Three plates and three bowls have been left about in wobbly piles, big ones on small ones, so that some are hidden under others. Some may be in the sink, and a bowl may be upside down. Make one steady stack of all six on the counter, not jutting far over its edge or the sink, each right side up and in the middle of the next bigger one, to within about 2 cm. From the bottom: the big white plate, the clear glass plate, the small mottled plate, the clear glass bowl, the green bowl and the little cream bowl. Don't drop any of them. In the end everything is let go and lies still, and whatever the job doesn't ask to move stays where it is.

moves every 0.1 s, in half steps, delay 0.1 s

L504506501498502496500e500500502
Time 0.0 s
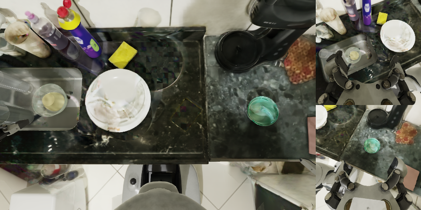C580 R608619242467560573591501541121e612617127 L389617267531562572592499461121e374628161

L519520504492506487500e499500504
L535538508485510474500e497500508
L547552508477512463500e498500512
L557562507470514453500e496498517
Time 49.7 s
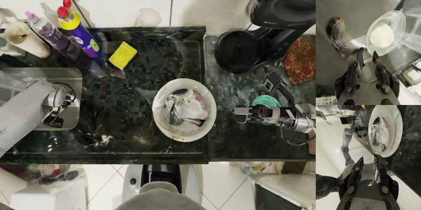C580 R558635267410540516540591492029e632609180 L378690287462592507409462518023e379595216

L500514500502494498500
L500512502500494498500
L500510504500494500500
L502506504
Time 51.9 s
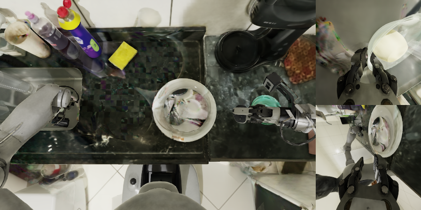C580 R558635267410540516540591492029e632609180 L373708287463593506408463513006e382605220

L498474500
L500466502
L504456501502510500494
L508450497500520500494
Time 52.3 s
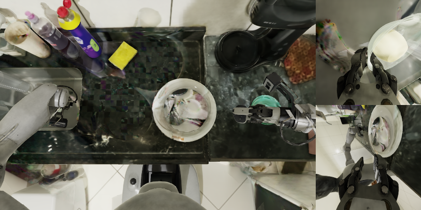C580 R558635267410540516540591492029e632609180 L373703286464593505408463515006e380602217

L513438492502528500494
L519430490502534500494
L518432482500534500494
L518436484504536500494
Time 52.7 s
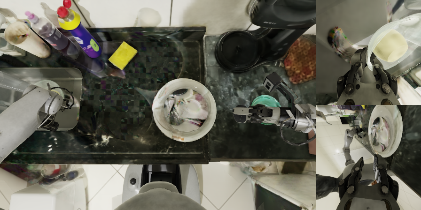C580 R558635267410540516540591492029e632609180 L376692284466593512414464535006e375598209

L518438484504536500494
L518442484502534500494
L516442486504536501494
L515440488504536501494
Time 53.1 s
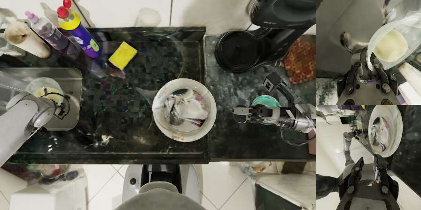C580 R558635267410540516540591492029e632609180 L380681279471593520426465557006e370596196

L513438488504534500494
L511438491506536499494
L511438493506536499494
L511438493504534500494
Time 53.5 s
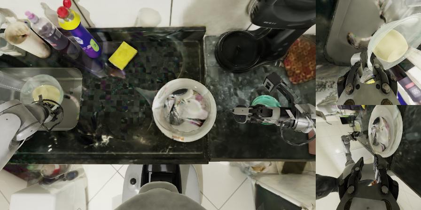C580 R558635267410540516540591492029e632609180 L383671275478594528445465576006e368599185

L507436495504534501494
L508438497506534501494
L508438497506534499494
L508438497504536500494
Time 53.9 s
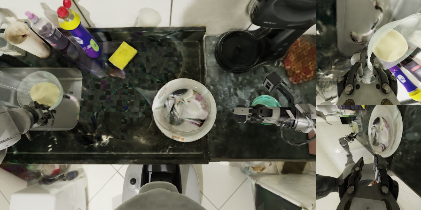C580 R558635267410540516540591492029e632609180 L385660272487594532467465588006e367602177

L504450501504526500494
L502462504506516499494
L499478504504508500494
L499488504
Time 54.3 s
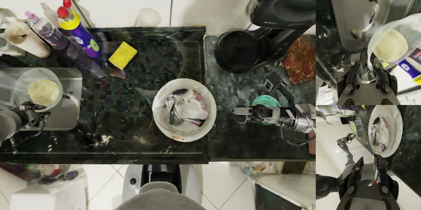C580 R558635267410540516540591492029e632609180 L386652271493593535482464592006e367603174

L498494502
L496494502
L497494504e500510502
L499494504e500512504
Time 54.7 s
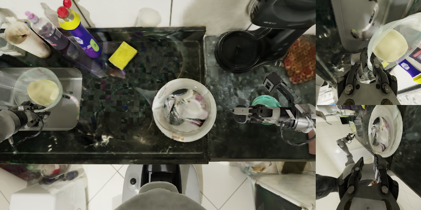C580 R558635267410540516540591492029e632609180 L386652271494593535483464592006e367601173

L499496504e500512504
Le500512504
hold
hold
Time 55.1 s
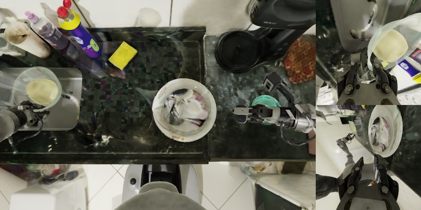C580 R558635267410540516540591492029e632609180 L386651272493593536483463591006e367602173

Le500512502
Le500514502
Le500514502
Le500512502
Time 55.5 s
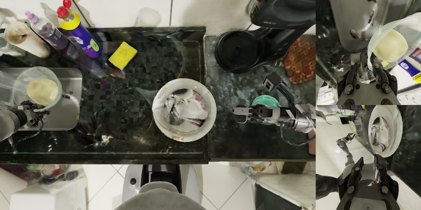C580 R558635267410540516540591492029e632609180 L386651272493593536483463591006e367601174

Le500512502
L519498508500504500494
L538494513500508500494
L559494519500514500494
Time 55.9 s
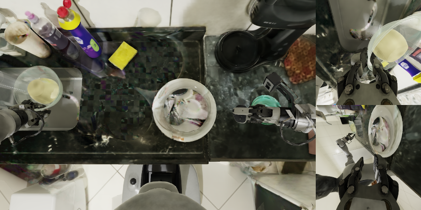C580 R558635267410540516540591492029e632609180 L386651273493593536483463591006e367601174

L567494524500516500494
L548496516500512498494
L548496514500512500494
L559494517500514500494
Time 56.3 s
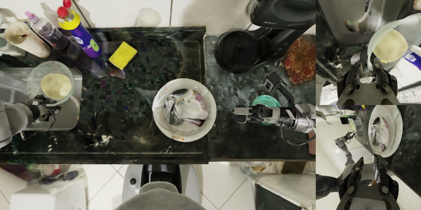C580 R558635267410540516540591492029e632609180 L398650277497593537492463593006e367599182

L577494519500518500494
L546496512500510500494
L547496504500512500494e507470521
L561496502500516500494e509464525
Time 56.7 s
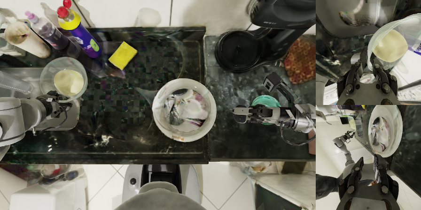C580 R558635267410540516540591492029e632609180 L409649280500593537500463593006e368596189

L577490504500522500494
L545494502500514500494
L542500499500512500494
L560500496500518500494
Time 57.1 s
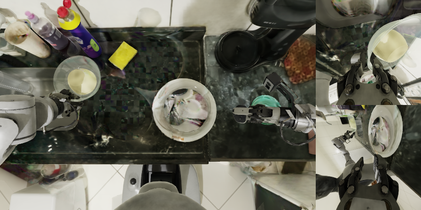C580 R558635267410540516540591492029e632609180 L421648281504593537510463592006e370591195

L580500492498522500494
L548498496500512502494
L548500498500514500494
L562500498500518500494e520468530
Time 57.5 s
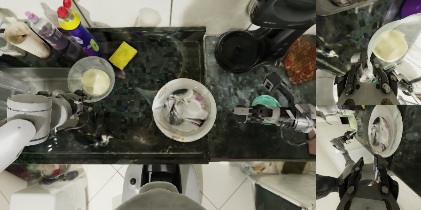C580 R558635267410540516540591492029e632609180 L433648280508593536521463591006e373587200

L574498497500522500494e527460537
L542498499500512502494
L542500497500512500494
L560500495500518500494
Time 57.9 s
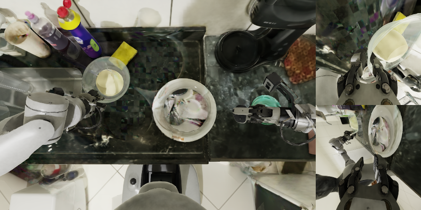C580 R558635267410540516540591492029e632609180 L443648280512593535530463588006e376582206

L576500493500520500494
L546500496500512500494
L543502491498512500494e522474517
L557504485500514500494e529468525
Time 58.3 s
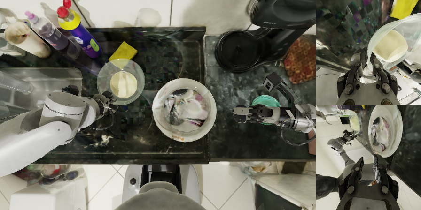C580 R558635267410540516540591492029e632609180 L455648279516593533540463584006e381579212

L568504479500518500494
L538504485500510500494
L542502485500510500494
L558504479500514500494
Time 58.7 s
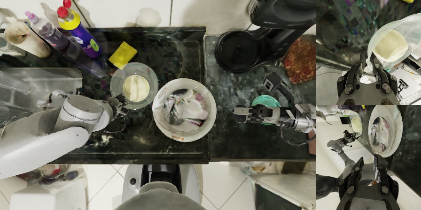C580 R558635267410540516540591492029e632609180 L466648276519593532548463580006e386574216

L573506471498518498494
L544506480498512500494e530476516
L544504482498510500494e534472516
L554504483500512500494
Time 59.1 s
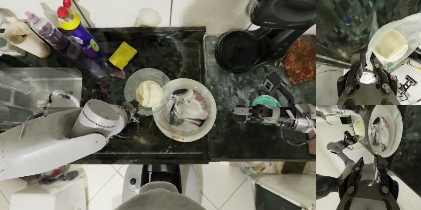C580 R558635267410540516540591492029e632609180 L478649272522593529556463574006e394570222

L567504475500516500494
L543502487500510500494
L545502486500510498494
L558504483500514498494e547480518
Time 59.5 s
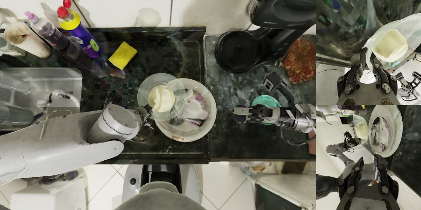C580 R558635267410540516540591492029e632609180 L487650268524593528562464569006e400567226

L566506478498516500494e557476519
L539504489500510502494
L533500494500508500494
L537500491500508498494
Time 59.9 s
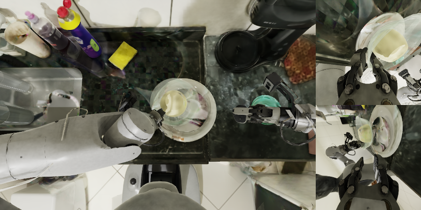C580 R558635267410540516540591492029e632609180 L499651265526593525569464563006e410564230

L535502490500506498494
L527502493500506498494e528484500
L522500495e526482499
L512500500500502502494
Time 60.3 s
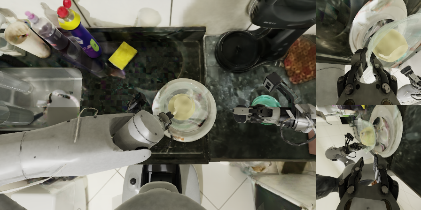C580 R558635267410540516540591492029e632609180 L505651262529593523572463559006e415562231

L512500499
L512500497500502500494
L510498499
L510498501500502498494
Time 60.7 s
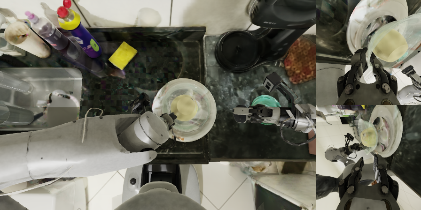C580 R558635267410540516540591492029e632609180 L507651262528593523573464558006e418561232

L512500499
L510500499e514490496
L506500499e509488495
hold
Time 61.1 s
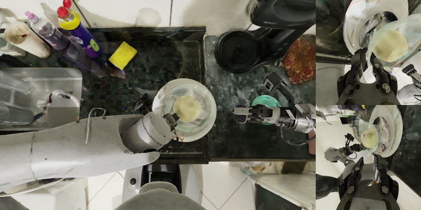C580 R558635267410540516540591492029e632609180 L509651261529593522574464557006e420560232

hold
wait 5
L500516500
L500532498
L499540494
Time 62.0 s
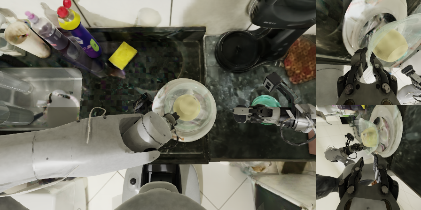C580 R558635267410540516540591492029e632609180 L510653262529593523573463558006e420561232

L499540494
L498530496
L497524494
L500516496
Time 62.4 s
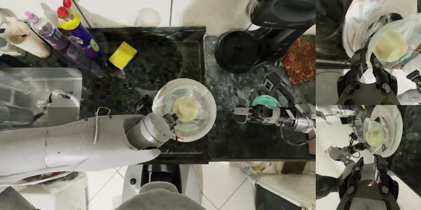C580 R558635267410540516540591492029e632609180 L510659262529593523573463558006e422563234

L500512496
L500508496500502502514
L500506496500502502506
L500506496
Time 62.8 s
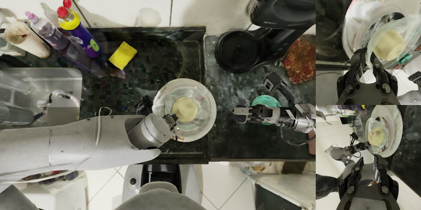C580 R558635267410540516540591492029e632609180 L510661262529593523573463558008e422564235

L500506496
L495494493
L491484489
L484466484
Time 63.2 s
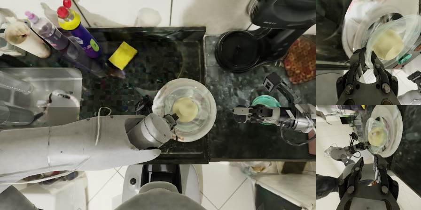C580 R558635267410540516540591492029e632609180 L510660262529593523573463557013e422564235

L482456482
L454444488
L424438489
L412434493500500500507
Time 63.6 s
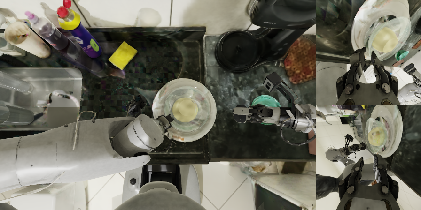C580 R558635267410540516540591492029e632609180 L502649260529593523573464557013e413559227

L411438495500500500507
L411440495500500500510e422494421
L411438495500500500507e429498418
L407438498500500502509
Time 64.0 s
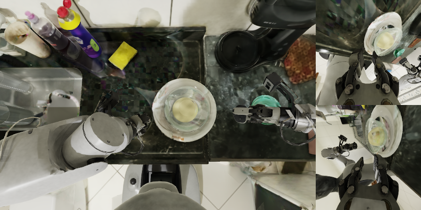C580 R558635267410540516540591492029e632609180 L484635259529593522574463557020e396557212

L411438499500500500506
L438460502500498500505
L458478505502496504500e507470447
L483496496e507484479
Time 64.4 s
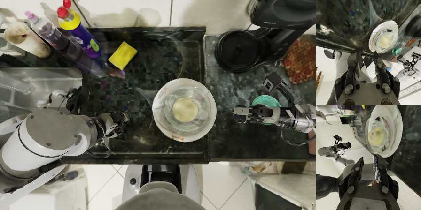C580 R558635267410540516540591492029e632609180 L470624259530593522573462557026e390553196

L492502497
L496506497
L496508497
L496508497
L498506496
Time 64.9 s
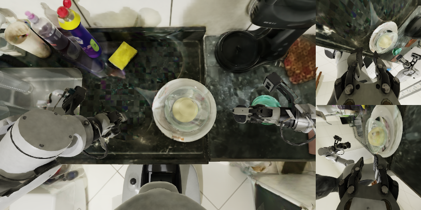C580 R558635267410540516540591492029e632609180 L469623259530593523573463557026e391551193

L498506498
L498504498
hold
hold
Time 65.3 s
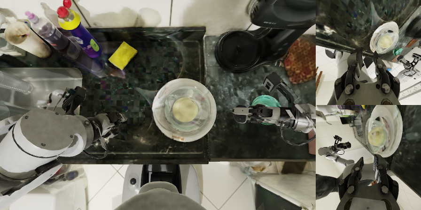C580 R558635267410540516540591492029e632609181 L468624259529593522574463557026e391551193

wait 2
R490502501505494491509
R480502502510490485509
R470496504514486482518
R468498504513484478514
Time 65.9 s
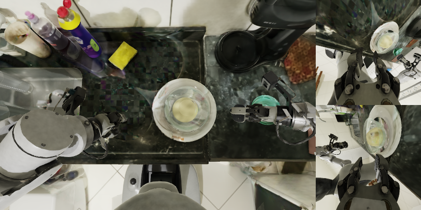C580 R556636268413547514547588498040e632609183 L468624259529593522574463557026e391551193

R470496502512486480508
R470496502512486482515
R470498504514484480514
R470496502512484482508
